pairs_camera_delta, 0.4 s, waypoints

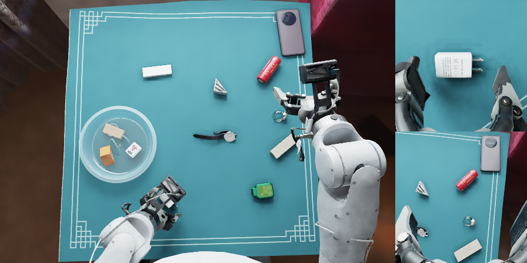R 241 -112 756, -15 -70 70, 99 -16 4, 121. L -90 214 950, 30 -16 94, 71 70 -10, 86. Camera 992, 0 -15 -99

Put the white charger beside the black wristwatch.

L: position x=+1 y=+0 z=+3 rotation rx=+0.0 ry=+0.0 rz=-0.1 grip=-1
